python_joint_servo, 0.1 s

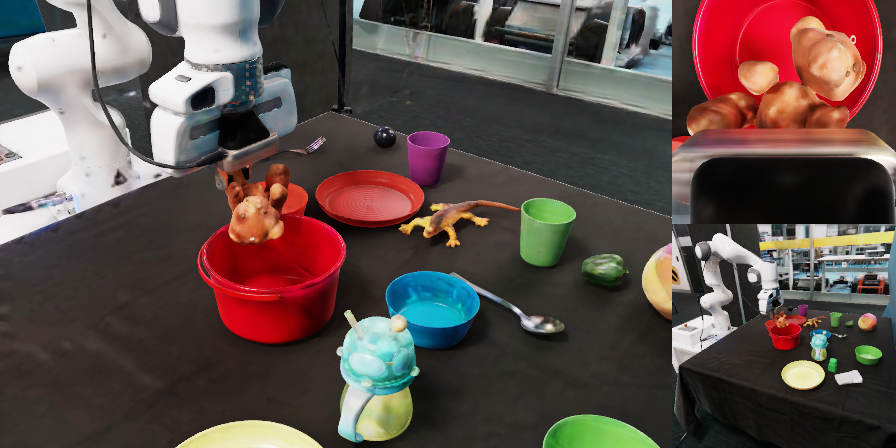R joints -5 0 -8 -120 1 122 33, 535 -117 174, 0 0 -100, 0 -100 0, 17. Camera 1103 -588 530, -56 66 -51, 76 65 1
arm.servo_j([-0.082, 0.003, -0.136, -2.095, 0.011, 2.123, 0.576])
arm.gripper.move(0.017)

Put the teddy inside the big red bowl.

arm.servo_j([-0.081, 0.070, -0.136, -2.021, 0.025, 2.112, 0.570])
arm.gripper.move(0.000)
